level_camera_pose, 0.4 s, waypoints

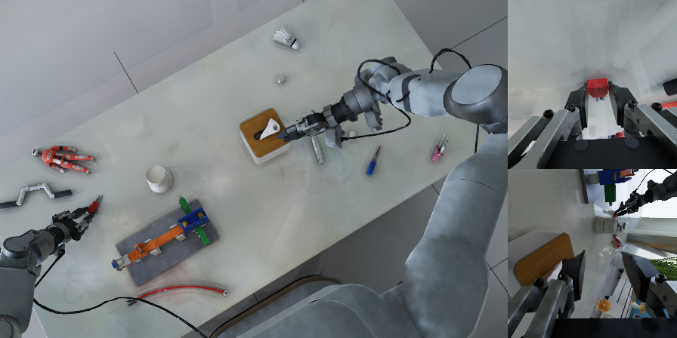R 77 1176 380, -85 47 -26, -45 -88 -12, 42. L -465 1353 216, 31 78 55, -88 0 48, 22. Camera 1365, 0 97 24, 100 0 0
R519794345415547474455412488042 L384838304531578555412500548022

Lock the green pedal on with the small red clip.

R519794345415546474455411488043 L385828304529578556408507538000
